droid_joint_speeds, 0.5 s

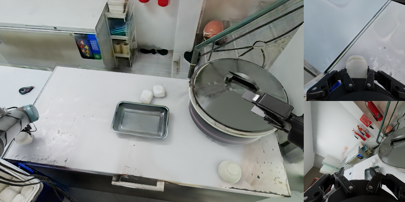R joints 42 -119 92 -37 -21 120, 410 -191 589, 59 74 -32, 25 -55 -80, 88. L joints 132 -74 117 -132 -90 -188, 282 743 45, -1 -1 -100, 76 -64 0, 63. Camera 78 -34 989, 54 16 -83, 29 -96 0

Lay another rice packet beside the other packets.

[0.00, 0.00, 0.00, 0.00, 0.00, 0.00, 0.00, 0.00, 0.00, 0.00, 0.00, 0.00, 0.00, 0.73]
